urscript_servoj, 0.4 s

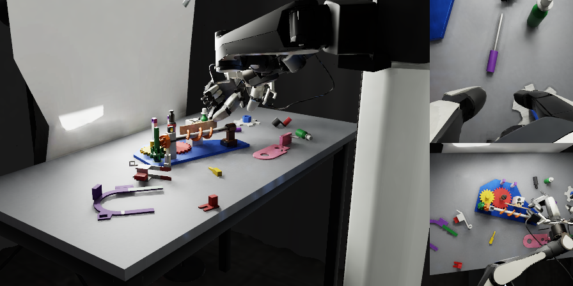R joints -36 -53 65 83 36 -107, 510 -273 84, 15 34 -93, 92 -40 1, 32, tips -12 -101 80, -12 -43 86, -23 -74 14, -41 -74 7, -58 -73 -5. L joints 17 -129 101 74 74 23, 467 -54 90, 2 52 -85, 97 -20 -10, 6, tips 15 -87 75, 14 -55 74, 18 -72 14, 35 -73 4, 53 -71 -3. Camera -527 1046 492, 64 -71 -31, -74 -67 0
servoj([-0.6339, -0.9206, 1.1397, 1.4454, 0.6327, -1.8649]) # right
rq_move(172) # right
set_thumb([-0.012, -0.101, 0.080]) # right
set_index([-0.012, -0.043, 0.086]) # right
set_middle([-0.023, -0.074, 0.014]) # right
set_ring([-0.041, -0.074, 0.007]) # right
set_little([-0.058, -0.073, -0.005]) # right
servoj([0.3027, -2.2480, 1.7580, 1.2875, 1.2870, 0.3959]) # left
rq_move(239) # left
set_thumb([0.015, -0.087, 0.075]) # left
set_index([0.014, -0.055, 0.074]) # left
set_middle([0.018, -0.072, 0.014]) # left
set_ring([0.035, -0.073, 0.004]) # left
set_little([0.053, -0.071, -0.003]) # left

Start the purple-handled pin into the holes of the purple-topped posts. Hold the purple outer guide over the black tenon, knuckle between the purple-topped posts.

rq_move(156) # right
set_thumb([-0.012, -0.100, 0.080]) # right
set_index([-0.012, -0.044, 0.085]) # right
servoj([0.2322, -2.2064, 1.6826, 1.2388, 1.3493, 0.4276]) # left
rq_move(220) # left
set_thumb([0.014, -0.088, 0.075]) # left
